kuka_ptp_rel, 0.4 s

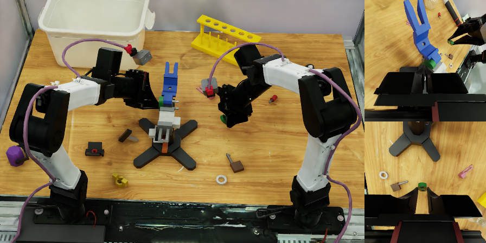R joints 25 93 63 -42 -31 -67, 276 -107 92, 1 58 -81, 99 9 8, 22. L joints -18 80 43 -2 36 -5, 298 102 132, 43 -75 -51, -61 -65 45, 0. Camera -668 0 1199, 64 2 -77, 3 -100 0

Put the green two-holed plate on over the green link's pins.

R: PTP_REL {A1 0.76, A2 -0.01, A3 -6.87, A4 22.08, A5 -10.76, A6 14.59}
R: GRIP(0.1)
L: PTP_REL {A1 0.00, A2 -0.06, A3 0.10, A4 -0.15, A5 0.00, A6 0.00}
